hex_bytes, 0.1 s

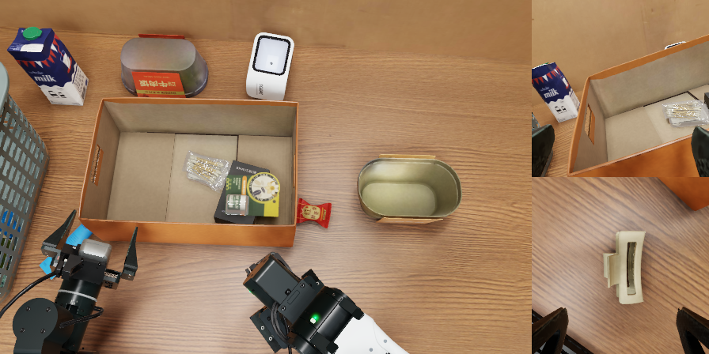R 37 824 77, -14 97 18, 79 0 61, 79. L -261 734 195, 19 10 98, 94 28 -21, 94. Camera 923, 0 93 36, 100 0 0

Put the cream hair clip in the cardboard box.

83D8048508097B3812261800800800800800800000
